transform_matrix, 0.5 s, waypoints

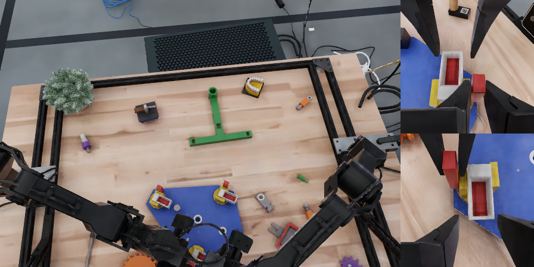R -232 -13 54, 30 42 -86, 84 -54 3, 35. L -223 46 68, -36 -60 -71, -86 51 1, 10. Camera -247 8 884, 41 -3 -91, -10 -99 -2
right matrix: 0.449 0.843 0.297 -0.232 0.733 -0.538 0.417 -0.013 0.511 0.030 -0.859 0.054; gripper: 0.035
left matrix: -0.357 -0.861 -0.362 -0.223 -0.619 0.508 -0.599 0.046 0.700 0.011 -0.714 0.068; gripper: 0.010

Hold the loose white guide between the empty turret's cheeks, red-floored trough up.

right matrix: 0.453 0.840 0.299 -0.241 0.729 -0.542 0.418 -0.027 0.513 0.029 -0.858 0.084; gripper: 0.036
left matrix: -0.356 -0.861 -0.362 -0.223 -0.619 0.508 -0.599 0.046 0.700 0.011 -0.714 0.068; gripper: 0.000
